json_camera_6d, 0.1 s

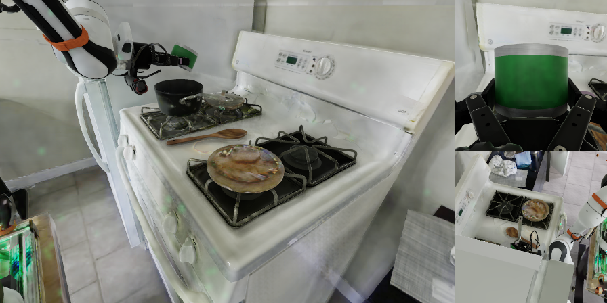R -146 -303 747, 85 -10 51, 51 41 -76, 82. Camera 354, 4 -84 -53
{"arm": {"position": [-0.146, -0.303, 0.747], "rotation": [0.130, -0.908, -0.398, 0.506, 0.406, -0.761], "gripper": 0.082}}

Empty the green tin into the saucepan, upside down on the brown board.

{"arm": {"position": [-0.146, -0.301, 0.747], "rotation": [0.137, -0.911, -0.390, 0.503, 0.403, -0.764], "gripper": 0.043}}
